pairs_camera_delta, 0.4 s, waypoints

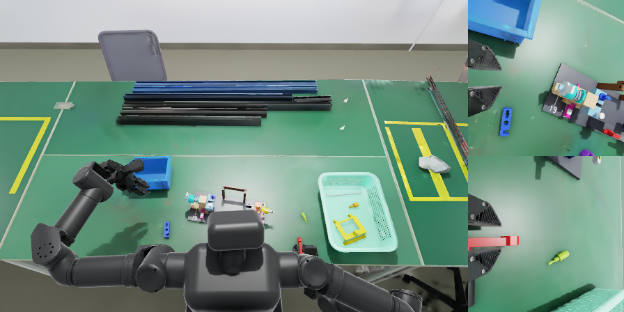R 317 433 1326, 2 -26 96, 100 2 -1, 30. L -397 152 1271, 41 41 81, 24 81 -53, 22. Camera 1384, -1 -54 -84

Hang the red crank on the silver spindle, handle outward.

R: position x=+0 y=-2 z=+8 rotation rx=+0.0 ry=+0.0 rz=+0.1 grip=-1 | L: position x=+0 y=+0 z=+0 grip=+1
